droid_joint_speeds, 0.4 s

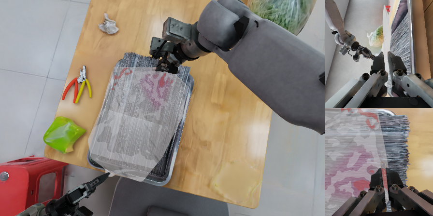R joints 1 84 -57 50 21 -21 -52, 510 160 83, -8 49 -87, 99 15 -1, 9. L joints 63 -32 66 -71 43 13 -87, 145 231 85, 74 -67 -1, -5 -5 -100, 9. Camera 293 64 690, 15 8 -99, 23 -97 -5

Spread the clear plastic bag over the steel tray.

[0.00, 0.00, 0.00, 0.00, 0.00, 0.00, 0.00, 1.00, 0.00, 0.00, 0.00, 0.00, 0.00, 0.00, 0.00, 1.00]
